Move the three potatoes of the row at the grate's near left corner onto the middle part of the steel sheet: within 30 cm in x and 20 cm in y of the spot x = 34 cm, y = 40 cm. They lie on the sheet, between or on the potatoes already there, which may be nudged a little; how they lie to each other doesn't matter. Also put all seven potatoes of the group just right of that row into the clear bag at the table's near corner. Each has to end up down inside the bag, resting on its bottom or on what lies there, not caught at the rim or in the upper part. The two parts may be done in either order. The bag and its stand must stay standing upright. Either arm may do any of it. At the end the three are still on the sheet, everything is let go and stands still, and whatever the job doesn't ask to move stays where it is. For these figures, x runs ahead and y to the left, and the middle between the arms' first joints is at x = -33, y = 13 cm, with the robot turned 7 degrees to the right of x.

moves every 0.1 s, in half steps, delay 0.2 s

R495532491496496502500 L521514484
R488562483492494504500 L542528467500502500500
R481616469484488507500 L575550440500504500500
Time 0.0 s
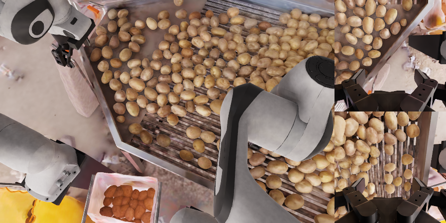C568 R570671303500600501457501410085e520588195 L433673367500600500457500410085e382588260

R475658458478482511500 L601570418500506500500
R470688452474478512500 L620586402500506500495
R467702449471476513500 L625594395500506500495
R468692453473478514495 L626598394500506500495
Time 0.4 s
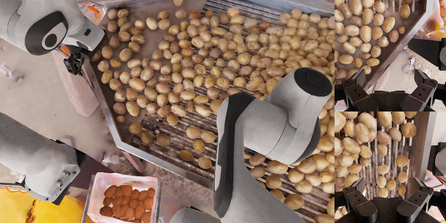C568 R568684298497600494461493408085e522587198 L443678359499600500454500411084e382588260

R472678456474478512495 L625600395
R478650464478480511500 L626600397498504499500
R483628470481482510500 L626600397498504499500
R488586483486488507500 L628602398497504500500
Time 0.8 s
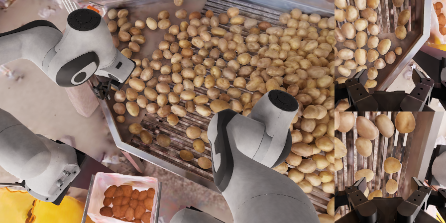C568 R563711291491598481471479407080e529582212 L463690343500600501450501413078e383586264

R496550492492492504500 L629602396496504502500
R498524499496494502500 L631602398494504501494
R502510504 L635602399493504499494
R503504505 L619608412492504501500
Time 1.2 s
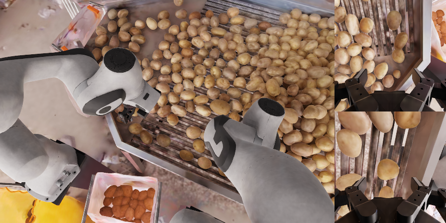C568 R561723287488596474476472407080e535580225 L481703328500600503447503415077e393582273

R502504504 L602616426493504502500
R503506503 L573614452493502502500
R502506501 L551612469492498501500
R500506500 L531580487492496501500
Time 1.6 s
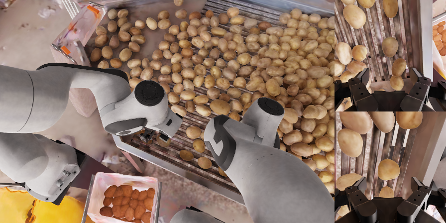C568 R561723288489596474477472407080e535580226 L496717316500600504444503417072e409581286

L519552495493496499500
L514524499
L510510500
L507504501
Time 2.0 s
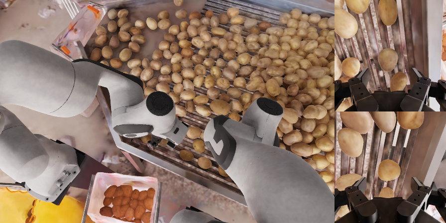C568 R561724288489596473478471407080e536580227 L500728313499600500444500417072e420583298

L506504499
L503506500
L503506500
L501506498
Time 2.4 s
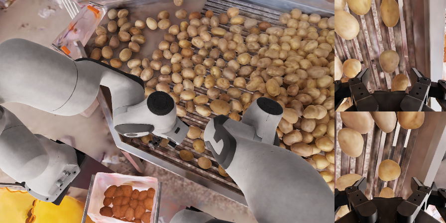C568 R561724288489596473478471407080e536580227 L501728313500600501444500417072e421583300

L501504498
hold
hold
hold
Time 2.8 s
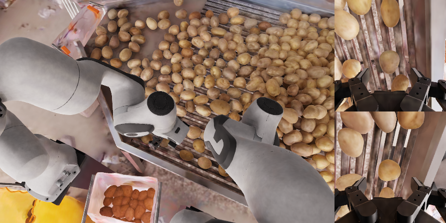C568 R561724288489596473478471407080e536580227 L501729313500600500445500417072e422584300

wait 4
R504520493 L503522500
R506544487 L508546496
R504560480 L508564496
R499572473 L507574495
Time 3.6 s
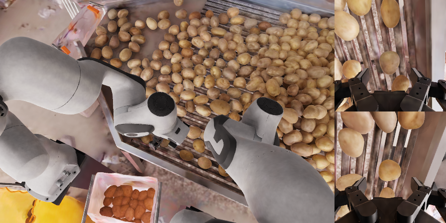C568 R562725288489596474478472407080e536580228 L501730313500600501444501417072e423584302

R496572473 L507576495
R495568475 L507572495
R497548482 L507550495
R500532487 L505530497
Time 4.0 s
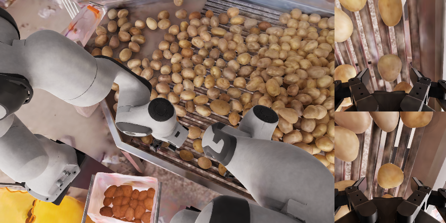C568 R561733286489596474477472407080e539580235 L501739313500600501444501417072e429588309

R502516491 L506514499
R502508494 L506504502
R504506495502500501460 L506500502502500501460
R504506495502500501460 L503502503502500501460
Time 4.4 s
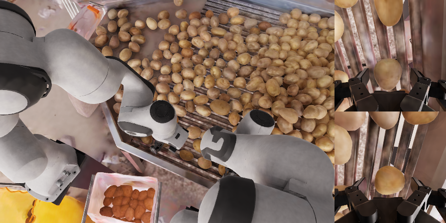C568 R561737284489596473478471407080e542581240 L502744312500600499445499417072e434591313

R502506494502500501460 L502502501502500501460
R501506493500500500460 L499502502502500501460
R499504494500500500460 L498502499500500500460
R500502497500500500460 L497502500500500500460
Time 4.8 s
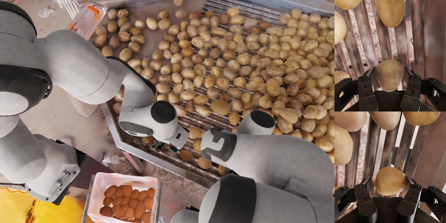C568 R561738284489596474478472407055e542581240 L502744312500600500445500417049e434591313

R500502497500500500460 L497502500500500500460
R500502497500500500460 L497502500500500500460
hold
hold
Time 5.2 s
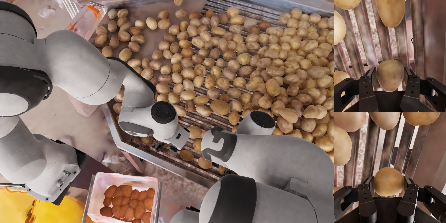C568 R561738284489596474478472407051e542581240 L503744312500600500445500417047e434591312

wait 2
L497470500
L497440500
R503472505 L494390513
R507442514 L486348533
R494394529 L469346588506504502490
R483350543503498500490 L453364632509506502490
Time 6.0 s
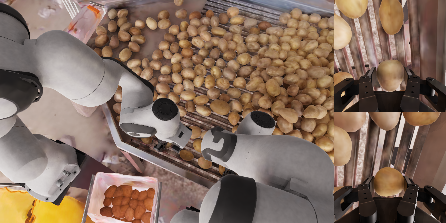C568 R561737284489596474478472407051e541581239 L505737311501600497446498416047e430588309

R427354548508494496490 L440410668509506502490
R369374545512494495490 L437452684506504502490
R317416528512492495490 L440484686
R291452512511492493490 L445500683500504503490
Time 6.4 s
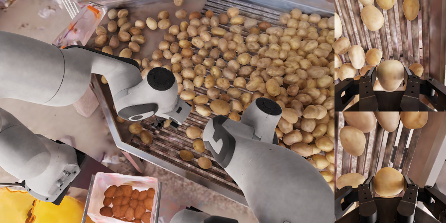C568 R559723290490596475480473406051e535580226 L502718330502600502446502416047e417582298

R288476499509492492490 L454504682497506503490
R292486497509492492490 L461506680497506503490
R295490500512492492490 L465506681497506503490
R298492503514494493490 L468506684497506503490
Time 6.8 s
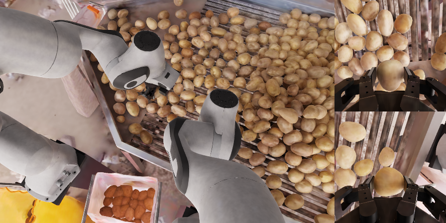C568 R531716294495598480486480403051e529581213 L494716359503600504447505415047e415583305

R298496487509496492490 L470506685497506500490
R295502472508498491490 L470506685497506500490
R304516440502500488490 L471506680497506500490
R314528412500502487490 L473506675496506502490
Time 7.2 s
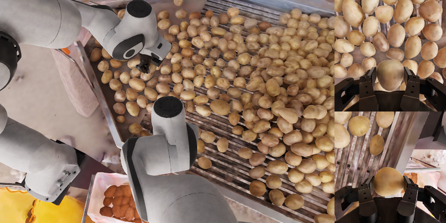C568 R503716293502599487491487401051e528582211 L488716387503600506447507415047e417586317

R338538385496506486490 L478504656496506502490
R358542367494508485490 L484504639497508500490
R384538371493510486490 L489504610497508500490
R402534380493510486490 L492502589497506500490
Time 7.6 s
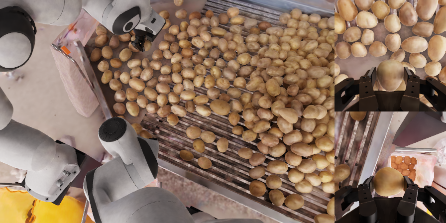C568 R479721281511599489492490401051e524581215 L482717413503600507447507415047e418592330

R423526405495510488490 L497500554494506501490
R436520424495508491490 L499498530494506501490
R453510451497506495490 L500494513496506502490
R467504471497506497490 L499494504497506500490
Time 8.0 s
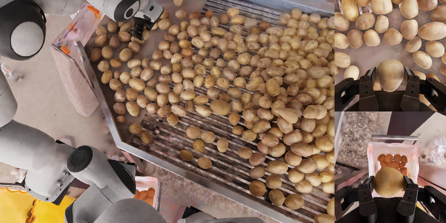C568 R467727264518598487489489401051e521581220 L481718426503600507447508416047e419597338

R479498485 L499492502497506500490
R484496492 L497492500497506500490
R485494493 L497492500
R487492494 L498494499
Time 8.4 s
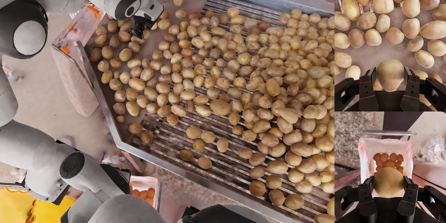C568 R464728260518597485488487402051e520581224 L481718427503600507446507416047e419598339

R488494493
R492494491
R496496492
R501498493
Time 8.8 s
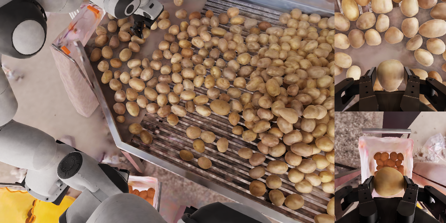C568 R462728261518597486486488402051e520581225 L481717427503600506444506417047e418598339

R504498495
R504498498
hold
hold
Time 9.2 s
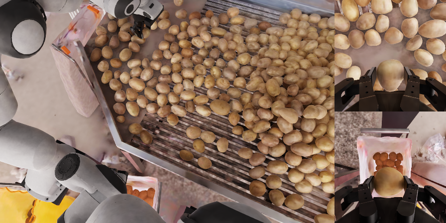C568 R462728259519597485486488402051e520581225 L481717427503600506444506417047e418598339

hold
hold
R501528498 L504532498
R501558496 L508562496
R499592492 L509590495
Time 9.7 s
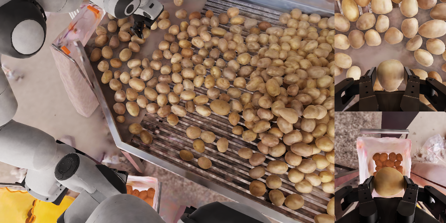C568 R462728259519597485486488402051e519582227 L481717427503600506444506417047e418598339

R496620483495502503490 L513606500
R493634474489506507490 L510606503
R490642465485508509490 L506600508
R486640463484508507490 L505582509507498501490
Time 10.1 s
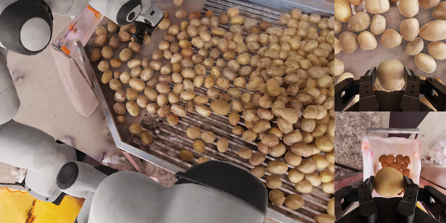C568 R463737261523597493489495401051e516584241 L482728425504600503444504417047e420602343

R481634466488506505490 L505566512507498501490
R479626475491504505490 L506554515509498502490
R478620482495504503490 L506548518509498502490
R480616486495502503490 L508546519509498502490
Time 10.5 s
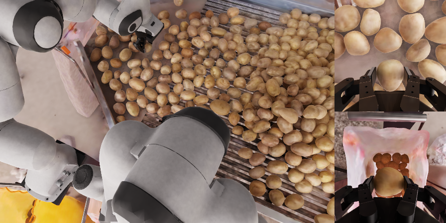C568 R465756258521597488486490401051e507595265 L481740424504600502444504417047e422607348

R480616489 L509546518509498502490
R480618489e396602516 L509534518509498502490
R483622489e392606502 L509524518509498502490
R483628486 L509512518507498501490
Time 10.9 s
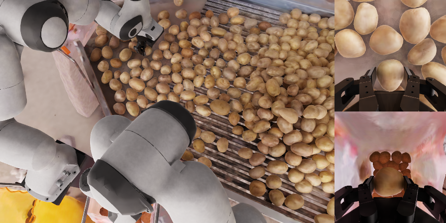C568 R464772257521597486486489402051e494608272 L481746424504600502444504417047e423610351

R481632485 L508506519507498501490
R481636485499504504490 L506504518509498502515
R482640488499504504490e413636483 L504506517507498501515
R483638489499504504490 L505508512506498502515
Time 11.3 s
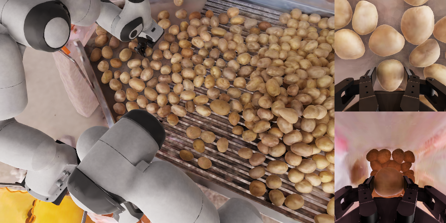C568 R464788255522597486487489402051e480622272 L482748424504600502444504417047e424612351

R483636489498502506490 L505508507504498501509
R484616492499500507490 L502506504
R483600496499500507490e464600484 L502504501
R484566500499500507490
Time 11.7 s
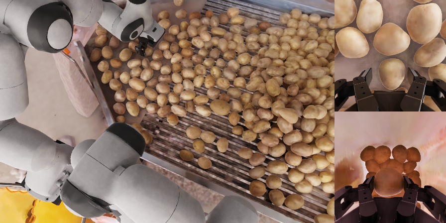C568 R464806253522596486485489402051e470639270 L482748426503600505444506417062e425612351

R483538502499500507490
R482518503499498507490
R485506506501498508490
R486502504499498507518
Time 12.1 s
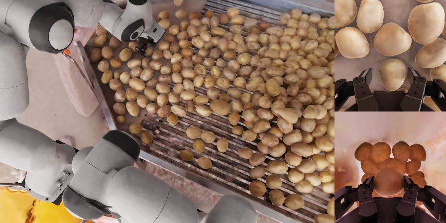C568 R464816252523596485484489402051e467649269 L483749426503600506445507417062e425613352

R489502504499500507518
R492502501498500506518
R496502499499500504512
Re495502493
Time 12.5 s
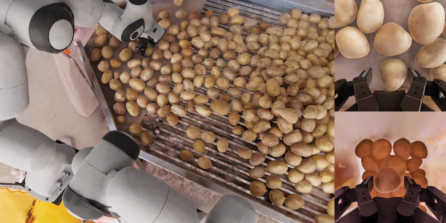C568 R462817253520597485485488402061e467650269 L483749426503600506445507417062e425613352

R504502498
R505500497
R504498495
R503496497
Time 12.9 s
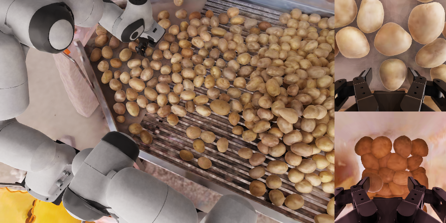C568 R461817253519597485485488402069e466651268 L483749426503600506445507417062e425613352

hold
hold
hold
hold
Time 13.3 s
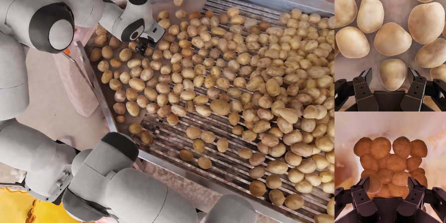C568 R462817253519597485485488402069e466651268 L483749426503600506445507417062e425613352

hold
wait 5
R502468504500500500495
R502438507500500500495
R502398510500500500489
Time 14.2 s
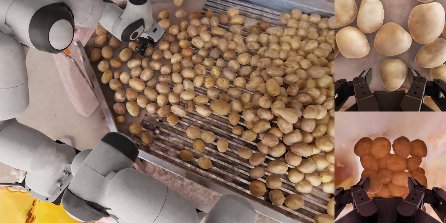C568 R462817253519597485485488402068e466649268 L483749426503600506445507417062e425613352

R503366513500500500492
R507346514500500497488
R511336512498500496493
R515334510497500495492
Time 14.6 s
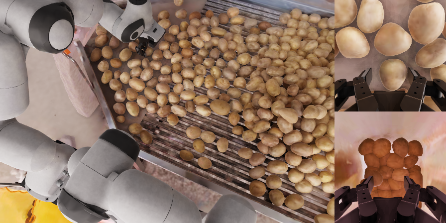C568 R460805254517598486485489402054e469639267 L483749426503600506445507417062e425613352

R516334508
R518336510
R518338510
R518334510503500497500e634356444 L498468499
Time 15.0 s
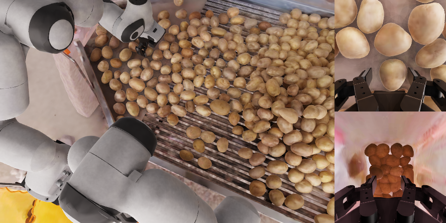C568 R460783255518597486485488402045e481617267 L483749426503600506445507417062e425613352

R518328512505500497500e636360413 L498436499
R520316517515500494500 L496386486
R522304521524502493500 L490348471496498502500
R537304549528504494506 L482354415493490502500
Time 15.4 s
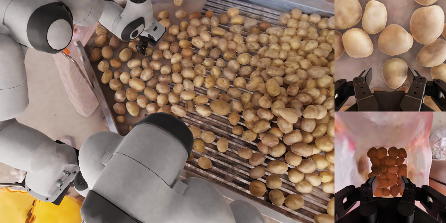C568 R460760255518597485484488402045e498598260 L483745427504600507445508417062e425610350

R556310574528504497506 L476374366493486502500
R582342614522506502515 L469424317493480502500
R601372642516508506511 L465464290492476504500
R619408655506510508518 L463488281493474502500
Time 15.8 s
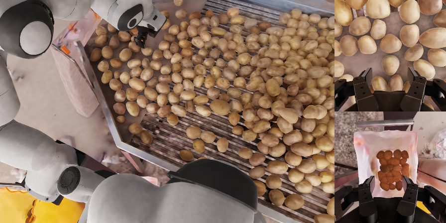C568 R461734260518598494482497402052e517583236 L484725419504600507448508415062e420598338

R626434655501510508510 L465496285494474501500
R641454637495508509515 L465494290497474500500
R650464620495506509507 L466490296498472499500
R667474593498504506509 L469486298501472498500
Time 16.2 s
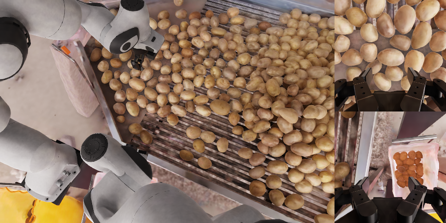C568 R477719283512599498477501403071e532580221 L480723388501600502458502409062e417588321

R678480574499502504500 L469484301501472498500
R688486551502500501500 L471486302501474498505
R696490539504498501500e514508445 L471486308501474498505
R700492530504498501500e508508450 L473504328503476497500
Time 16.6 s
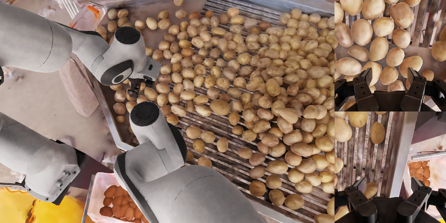C568 R500716298505600496474497403081e537580218 L477723358499600499470499405063e413582303

R702492529507498501500 L477520349504478498500
R700494530507498501500 L484544396504484498500
R700496530507498501500 L491564436503488497500
R682516528 L500552469501492496500
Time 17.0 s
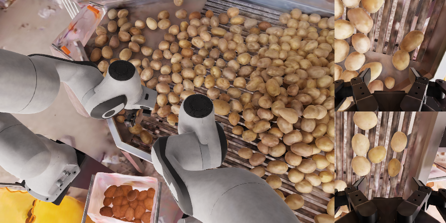C568 R528715303501600497474497403081e540581212 L473725332498600499480499402067e407580288

R665536527504496498500 L506536487497494497500
R620562524 L511520496
R584582520495496493500 L513510500
R556568517494498492500 L514504501
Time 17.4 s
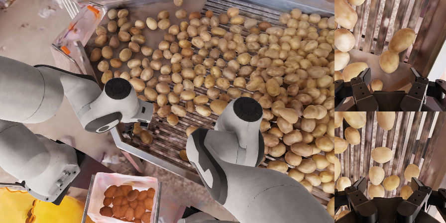C568 R552717305497600502475502403081e542581214 L471732326499600501484501401067e409580289

R539548516491498492500 L517504501
R530526517492498494500 L516504500
R525510520497498495500 L513504500
R520502519 L508502499
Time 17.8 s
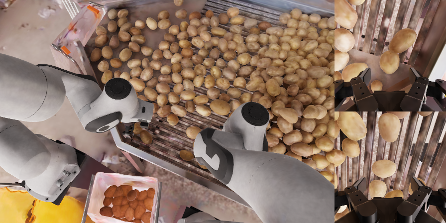C568 R558725305498600501475500403081e543580226 L472732326499600501485501401067e410581290

R517502517 L504502498
R515504513
R513504506
R510504503
